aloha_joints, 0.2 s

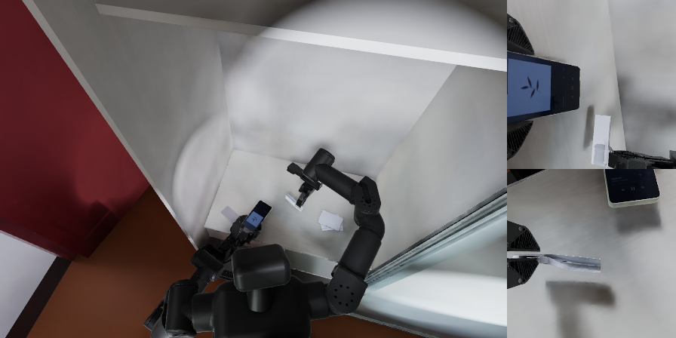R joints -95 -41 103 -78 -69 75 41, 474 -244 90, -17 21 -96, 67 -70 -26, 9. L joints 5 29 -32 -125 19 36 2, 418 -6 53, 70 -58 -42, -64 -77 0, 78. Camera -87 10 1345, 53 -3 -85, -8 -100 -2
[0.090, 0.499, -0.561, -2.184, 0.324, 0.625, 0.032, 0.73, -1.666, -0.714, 1.795, -1.355, -1.198, 1.302, 0.708, 0.08]

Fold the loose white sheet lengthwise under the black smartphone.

[0.090, 0.499, -0.561, -2.184, 0.324, 0.625, 0.032, 0.35, -1.649, -0.670, 1.794, -1.264, -1.230, 1.289, 0.835, 0.01]
